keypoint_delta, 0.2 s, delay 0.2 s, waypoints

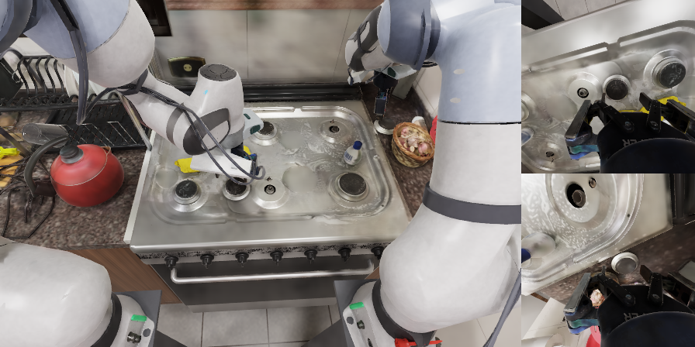R 436 651 751, 23 97 -12, 41 1 91, 77. L -64 655 468, 2 100 1, -98 1 17, 78. Camera 719, 2 80 59, 100 -3 0

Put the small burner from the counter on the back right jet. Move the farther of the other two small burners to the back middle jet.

R530501506486500496507499495 L511506505490499493500502503
